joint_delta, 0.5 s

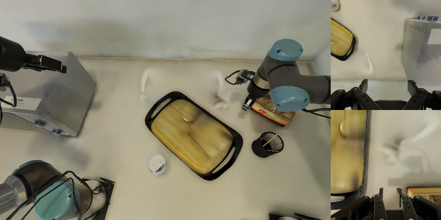R joints 93 -83 114 -121 -90 124, 481 -236 124, 0 -1 -100, 86 -51 0, 32. L joints 71 -126 112 -102 -83 -16, 373 450 418, 45 -1 -89, 1 100 -1, 87. Camera 87 1 781, 44 16 -88, 16 -98 -10

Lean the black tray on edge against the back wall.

R665607416477500698499 L500500500500500500501
